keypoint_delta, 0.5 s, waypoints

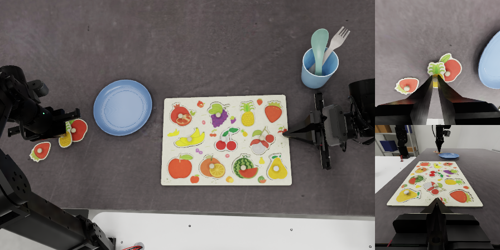R 123 829 264, -93 37 1, 2 0 100, 0. L -418 818 285, 6 100 1, 98 -6 19, 11. Camera 842, -12 93 34, 99 13 0

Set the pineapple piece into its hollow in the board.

R501503499504509502504509502 L522456504474502495495498499
